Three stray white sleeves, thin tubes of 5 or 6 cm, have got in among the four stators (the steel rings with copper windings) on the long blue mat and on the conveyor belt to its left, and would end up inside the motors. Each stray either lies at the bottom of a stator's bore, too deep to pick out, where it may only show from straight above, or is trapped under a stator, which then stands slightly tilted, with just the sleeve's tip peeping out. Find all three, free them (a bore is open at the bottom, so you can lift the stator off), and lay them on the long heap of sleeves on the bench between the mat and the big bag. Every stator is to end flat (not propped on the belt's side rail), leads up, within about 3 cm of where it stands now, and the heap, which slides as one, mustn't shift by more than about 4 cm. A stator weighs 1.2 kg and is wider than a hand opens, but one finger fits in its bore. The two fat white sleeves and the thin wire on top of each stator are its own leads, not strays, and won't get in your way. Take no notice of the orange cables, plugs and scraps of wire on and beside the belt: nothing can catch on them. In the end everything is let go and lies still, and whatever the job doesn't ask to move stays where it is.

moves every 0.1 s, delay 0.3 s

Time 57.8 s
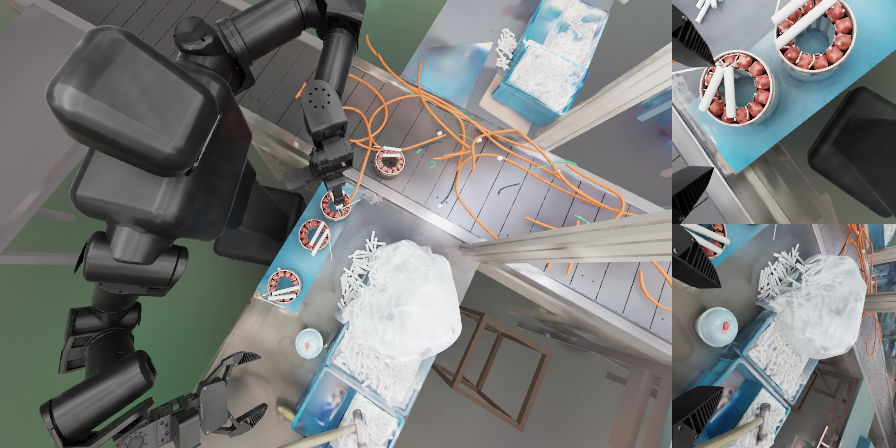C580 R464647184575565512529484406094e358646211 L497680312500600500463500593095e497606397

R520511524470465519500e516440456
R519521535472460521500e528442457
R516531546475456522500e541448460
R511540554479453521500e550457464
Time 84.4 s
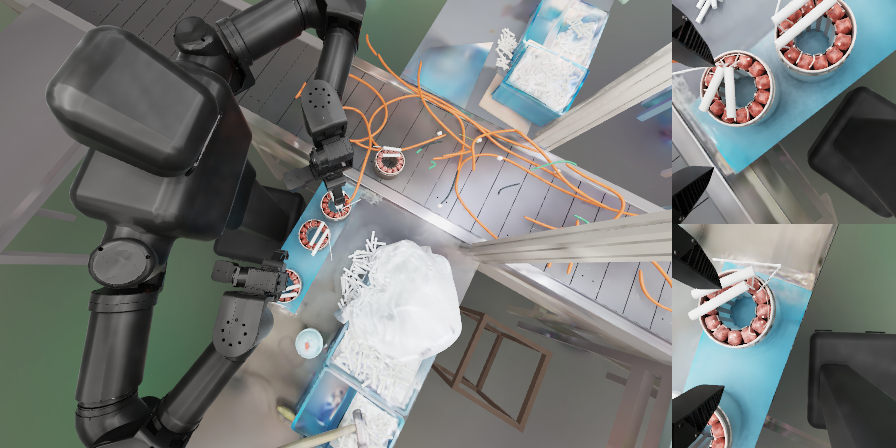C580 R459681243500600500515500599094e412612176 L497680312500600500463500593095e497606397

hold
hold
hold
hold
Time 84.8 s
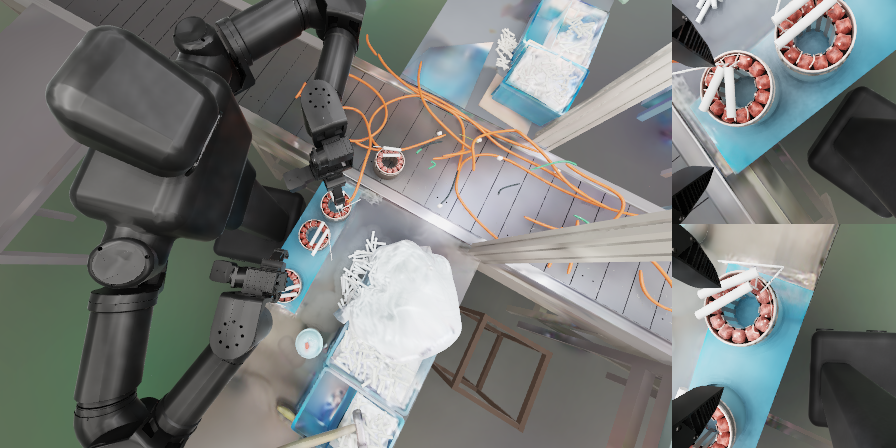C580 R459680243500600500515500599094e411612176 L497680312500600500463500593095e497606397

hold
hold
hold
hold
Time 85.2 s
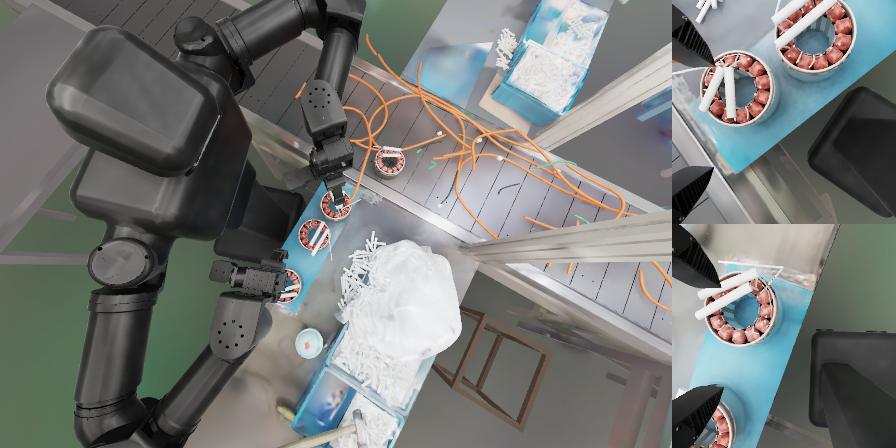C580 R459680243500600500515500599094e411612176 L497680312500600500463500593095e497606397

hold
hold
hold
hold
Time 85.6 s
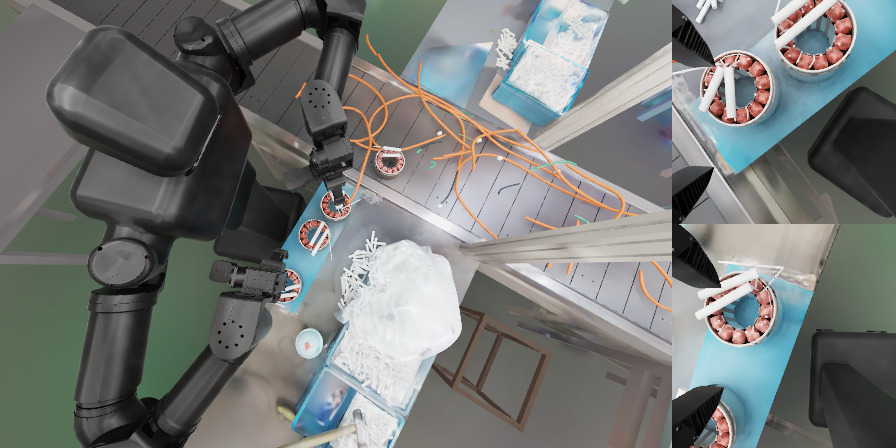C580 R459680243500600500515500599094e411612176 L497680312500600500463500593095e497606397

done
